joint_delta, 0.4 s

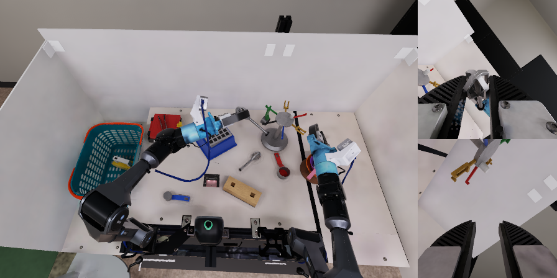R joints -11 51 -31 -38 -6 83, 336 -332 429, 98 -12 -18, 21 68 70, 34. L joints -28 85 -64 63 -48 -114, 319 -58 539, 35 -92 15, -60 -10 80, 28. Camera -89 29 1077, 50 3 -86, 4 -100 -1

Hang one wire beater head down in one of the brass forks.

R558478597607224403501 L430546500256476483472
